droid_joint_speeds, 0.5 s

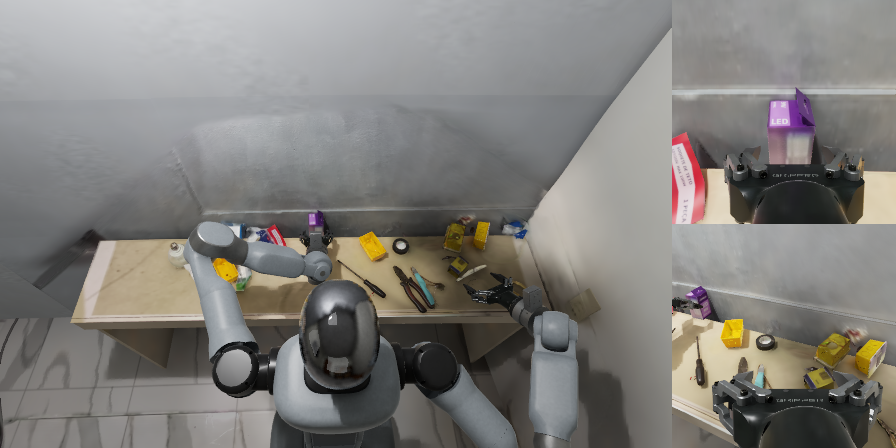R joints -142 48 110 120 55 -31 -49, 305 -469 226, 77 30 -56, 36 -93 -1, 102. L joints 155 66 -84 -105 -122 -24 -65, 597 49 68, 82 1 -57, 1 -100 -1, 82. Camera -190 24 1324, 54 -4 -84, -4 -100 2

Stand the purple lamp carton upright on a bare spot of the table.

[0.00, 0.00, 0.00, 0.00, 0.00, 0.00, 0.00, 0.00, -0.01, 0.07, 0.08, 0.12, -0.08, -0.04, 0.11, 0.30]
